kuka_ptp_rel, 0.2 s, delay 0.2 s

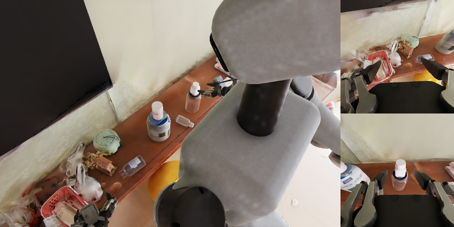R joints -117 76 60 132 30 -20 -5, 328 -385 230, 86 -10 -50, -11 -99 1, 73. L joints 119 -73 -71 -134 -24 27 34, 293 343 249, 78 -19 -59, -24 -97 0, 100. Camera -14 269 995, 39 -44 -81, -75 -66 0

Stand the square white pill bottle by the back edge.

R: PTP_REL {A1 4.56, A2 -1.15, A3 -2.77, A4 -3.95, A5 -0.85, A6 0.00, A7 1.26}
R: GRIP(72.2)
